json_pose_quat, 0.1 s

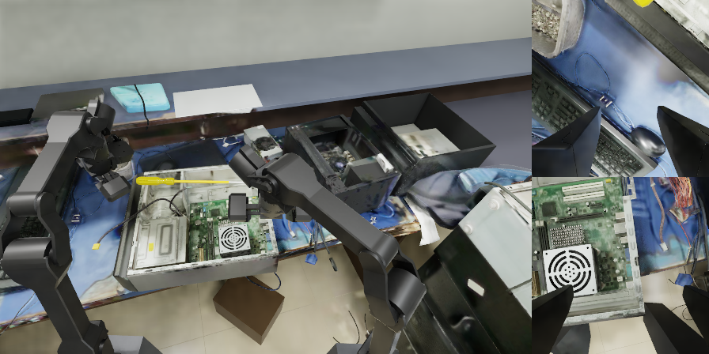R 296 -59 215, 36 3 -93, 5 -100 -1, 86. L 396 393 206, 21 31 -93, -62 -69 -37, 43. Camera -102 -41 786, 68 -1 -74, 2 -100 3
{"right": {"position": [0.296, -0.059, 0.215], "rotation": [0.011, -0.983, -0.025, -0.182], "gripper": 0.086}, "left": {"position": [0.396, 0.393, 0.206], "rotation": [0.186, -0.919, 0.344, -0.047], "gripper": 0.043}}

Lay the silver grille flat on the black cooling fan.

{"done": true}
